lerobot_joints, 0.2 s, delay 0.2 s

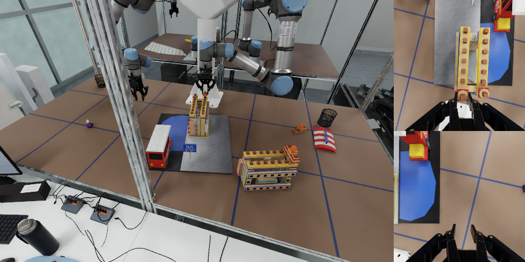R joints 43 -82 121 -92 117 45, 397 -354 154, 0 0 -100, 19 -98 0, 45. L joints -21 -133 -120 -61 -105 -90, 283 72 211, -1 0 -100, 20 -98 0, 30. Camera 1442 365 842, -75 -23 -62, -29 96 0
{"right_j1.pos": 42.5, "right_j2.pos": -82.3, "right_j3.pos": 120.7, "right_j4.pos": -92.1, "right_j5.pos": 117.3, "right_j6.pos": 44.7, "right_grip.pos": 51, "left_j1.pos": -20.6, "left_j2.pos": -132.5, "left_j3.pos": -119.8, "left_j4.pos": -61.4, "left_j5.pos": -104.5, "left_j6.pos": -89.6, "left_grip.pos": 35}

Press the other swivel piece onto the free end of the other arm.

{"right_j1.pos": 42.5, "right_j2.pos": -82.3, "right_j3.pos": 120.7, "right_j4.pos": -92.1, "right_j5.pos": 117.3, "right_j6.pos": 44.7, "right_grip.pos": 51, "left_j1.pos": -20.3, "left_j2.pos": -132.4, "left_j3.pos": -119.3, "left_j4.pos": -62.4, "left_j5.pos": -104.0, "left_j6.pos": -90.0, "left_grip.pos": 0}
